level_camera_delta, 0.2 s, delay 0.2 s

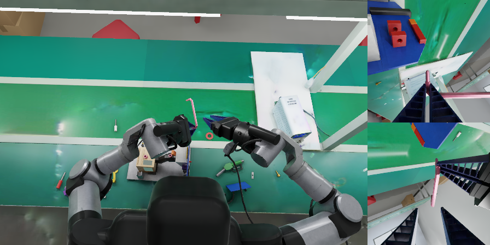R 110 923 435, -62 57 55, -79 -42 -45, 37. L 54 984 419, 48 76 44, -19 -40 90, 7. Camera 1227, 1 91 41, 100 -1 0

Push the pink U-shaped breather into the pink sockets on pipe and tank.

R500500500500500500499 L513501496497492494493
